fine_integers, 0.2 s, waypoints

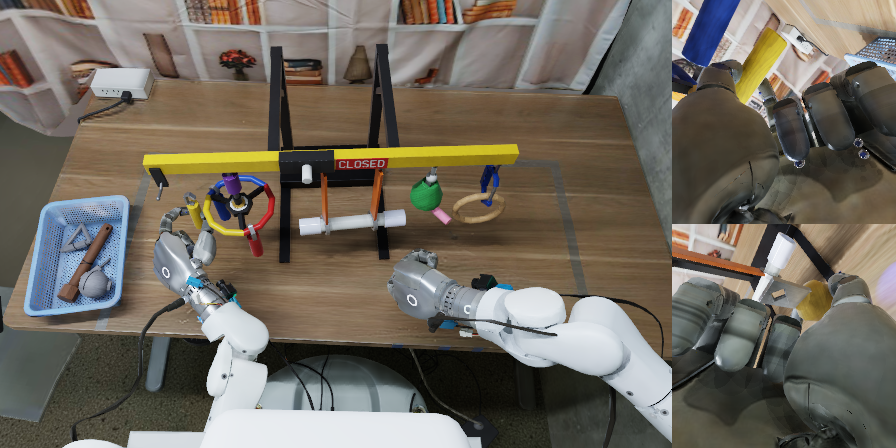R 368 -146 199, 80 -19 -57, -22 -98 2, 34, tips -57 -139 236, -56 -183 235, -27 -142 137, -6 -144 132, 16 -145 128. L 491 279 192, 94 -14 -30, 14 99 -1, 19, tips -46 155 224, -46 184 226, -21 153 128, -1 156 123, 20 157 118. Camera 0 -1 1015, 50 1 -87, 2 -100 0
36836,-14603,19922,26683,-2786,13934,3364,-5681,-13895,23626,-5560,-18276,23545,-2667,-14210,13671,-579,-14363,13212,1597,-14503,12840,49141,27911,19177,1315,18744,-1060,1889,-4629,15491,22445,-4585,18361,22580,-2126,15288,12765,-67,15620,12326,2018,15719,11827

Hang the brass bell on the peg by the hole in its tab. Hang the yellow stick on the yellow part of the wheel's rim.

36824,-14614,19907,26685,-2795,13928,1467,-5703,-13843,23637,-5543,-18234,23538,-2667,-14210,13671,-577,-14359,13218,1597,-14503,12840,49029,27544,19243,1186,18674,-910,32,-4633,15470,22452,-4555,18285,22559,-2135,15301,12745,-67,15620,12326,2013,15727,11815
